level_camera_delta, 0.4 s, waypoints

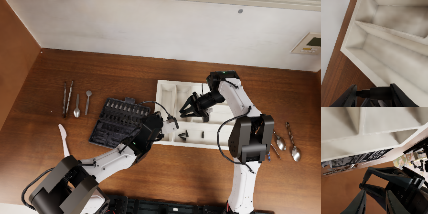R 106 715 307, -80 54 -26, 12 -27 -96, 22. L 7 737 302, 29 55 79, 34 71 -62, 34. Camera 845, 2 90 43, 100 -2 0

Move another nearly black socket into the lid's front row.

R531501486537475482499 L468496508484514511494
